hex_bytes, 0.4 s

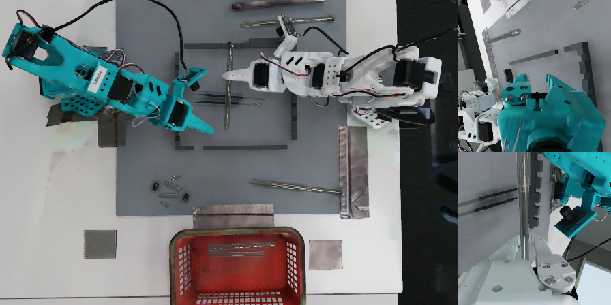R -15 801 135, -86 50 11, -50 -86 -4, 8. L -58 801 48, 65 70 -30, -68 71 19, 25. Camera 865, -2 100 1, 100 2 0

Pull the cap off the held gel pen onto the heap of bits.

78482883F76178D8D0FFF7957B484B8507A77A7C87
